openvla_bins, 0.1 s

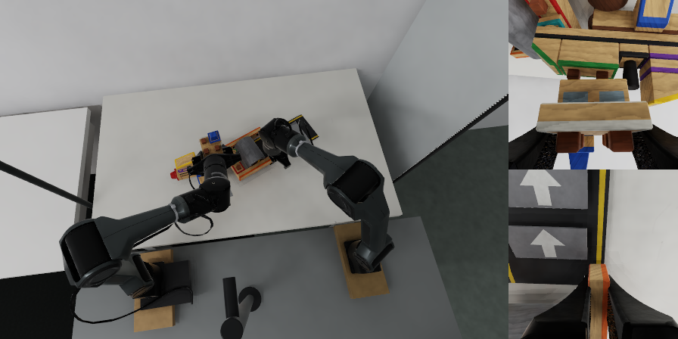R 65 -41 956, -1 35 94, 54 79 -30, 15. L -118 -50 805, -18 -48 86, -96 29 -4, 63. Camera 908, -2 -37 -93

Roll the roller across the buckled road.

128 128 128 128 128 128 0 128 128 130 128 129 128 59
